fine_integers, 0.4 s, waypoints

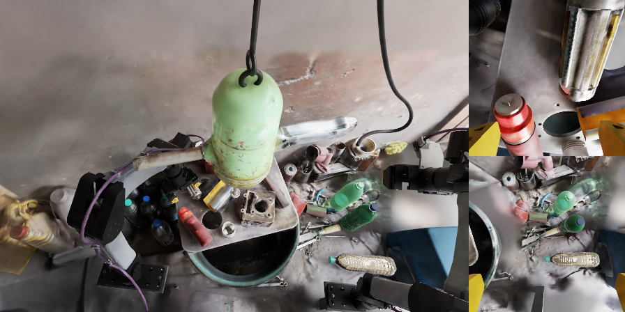R 271 -403 314, 46 1 -89, 2 -100 0, 93. L 274 234 83, -6 -17 -98, 68 -73 8, 68. Camera -100 47 947, 53 3 -85, 9 -100 2
27127,-40327,31375,-30475,-259,-7446,9300,27404,23376,8319,27973,10824,-1844,6777

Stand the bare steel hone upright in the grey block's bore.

27116,-40319,31379,-30473,-259,-7445,9300,33473,24514,8189,28031,10038,-507,6822
